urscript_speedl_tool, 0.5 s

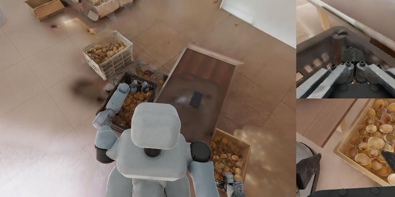R 469 1175 104, -8 81 58, 99 1 11, 101. L 64 1248 830, 83 45 32, 36 0 -93, 0. Camera 1520, 1 86 50, 100 -1 0

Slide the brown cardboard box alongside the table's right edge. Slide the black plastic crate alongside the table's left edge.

speedl(in_tool([0.000, 0.000, 0.000, 0.00, 0.00, 0.00]), a=5) # right
rq_move(0) # right
speedl(in_tool([-0.005, 0.011, 0.023, -0.02, 0.01, 0.00]), a=5) # left
rq_move(255) # left
